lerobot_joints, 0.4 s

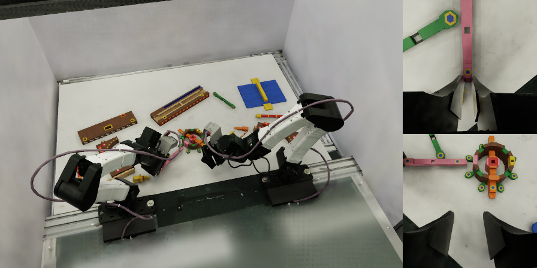R joints 79 72 21 13 34 23, 136 -29 70, 67 54 -51, 63 -78 0, 49. L joints -42 55 19 -25 3 10, 139 177 23, 32 -36 -88, -79 -61 -4, 14. Camera -595 162 1148, 61 -14 -78, -22 -98 0
{"right_j1.pos": 79.5, "right_j2.pos": 71.5, "right_j3.pos": 21.3, "right_j4.pos": 12.9, "right_j5.pos": 33.6, "right_j6.pos": 23.3, "right_grip.pos": 58, "left_j1.pos": -42.2, "left_j2.pos": 55.1, "left_j3.pos": 19.3, "left_j4.pos": -25.3, "left_j5.pos": 3.0, "left_j6.pos": 10.4, "left_grip.pos": 16}

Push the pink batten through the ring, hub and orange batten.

{"right_j1.pos": 79.5, "right_j2.pos": 71.5, "right_j3.pos": 21.3, "right_j4.pos": 12.9, "right_j5.pos": 33.6, "right_j6.pos": 23.3, "right_grip.pos": 59, "left_j1.pos": -42.3, "left_j2.pos": 55.5, "left_j3.pos": 19.7, "left_j4.pos": -24.3, "left_j5.pos": 3.8, "left_j6.pos": 10.9, "left_grip.pos": 0}
